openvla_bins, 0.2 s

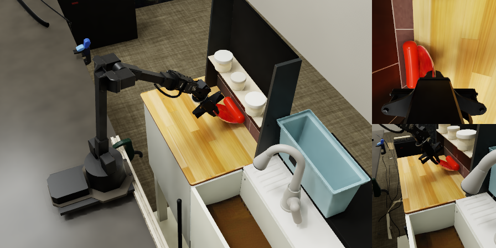R 83 -38 1393, 44 43 79, -78 61 10, 5. Camera 1030, 0 -69 -72

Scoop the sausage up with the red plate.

124 132 129 138 139 112 0
